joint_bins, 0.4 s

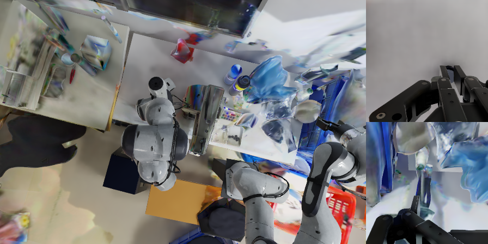R joints -10 -52 -26 -149 -7 126 -30, 341 -473 374, 49 0 -87, 0 100 1, 88. L joints -39 8 43 -159 -22 164 23, 375 308 -9, 0 0 -100, 0 100 0, 14. Camera 145 144 1326, 8 1 -100, 18 -98 0

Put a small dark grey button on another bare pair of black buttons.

128 128 128 128 128 128 128 255 125 125 133 127 136 127 122 84
